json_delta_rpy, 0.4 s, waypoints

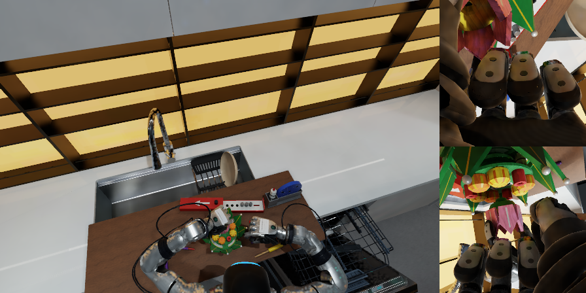R 200 -34 187, -27 62 -74, -28 -78 -55, 7, tips 15 -96 139, 11 -113 137, 12 -90 92, 28 -90 92, 44 -95 87. L 256 64 183, 15 8 -99, 52 -85 1, 46, tips -11 83 139, -11 144 136, 0 97 84, 14 99 85, 28 102 82. Camera -56 61 1038, 63 1 -78, 1 -100 -1

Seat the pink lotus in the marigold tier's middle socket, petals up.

{"right": {"position": {"x": -0.1, "y": 0.1, "z": -0.4}, "rotation": {"roll": 0.1, "pitch": -0.1, "yaw": 0.1}, "grip": 0.09, "thumb": {"thumb_x": 0.0, "thumb_y": -0.2, "thumb_z": -0.1}, "index": {"index_x": 0.0, "index_y": 0.1, "index_z": -0.1}, "middle": {"middle_x": 0.0, "middle_y": 0.0, "middle_z": -0.1}}, "left": {"position": {"x": 1.1, "y": 0.3, "z": -6.0}, "rotation": {"roll": 0.2, "pitch": 0.2, "yaw": 0.5}, "grip": 0.48, "thumb": {"thumb_x": -0.1, "thumb_y": -0.3, "thumb_z": 0.1}, "index": {"index_x": -0.1, "index_y": 0.6, "index_z": 0.0}}}
